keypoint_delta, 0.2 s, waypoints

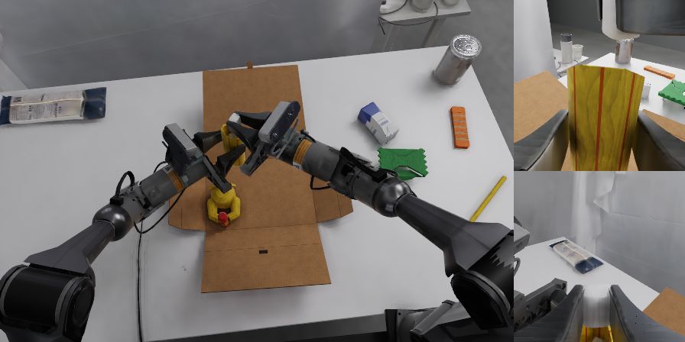R -53 599 387, -83 13 54, 55 0 84, 17. L -70 676 387, 77 12 62, 63 0 -78, 41. Camera 875, -3 90 43, 100 3 0

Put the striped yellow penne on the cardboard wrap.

R495487503499486498493485491 L503495501476498530528497466
